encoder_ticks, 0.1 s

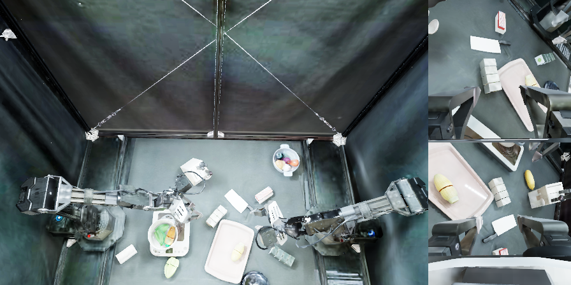R joints 13 -29 54 -44 31 13, 3 -151 164, 20 68 -71, 77 33 54, 53. L joints 7 -11 46 -5 7 -35, 40 68 148, 7 -74 -67, -71 -50 49, 55. Camera -228 13 1254, 45 -1 -89, 2 -100 1
2198,1716,2665,1552,2400,2193,53,2129,1928,2566,1989,2132,1649,55

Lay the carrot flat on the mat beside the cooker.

2168,1736,2654,1592,2392,2030,51,2149,1894,2556,1944,2246,1629,53
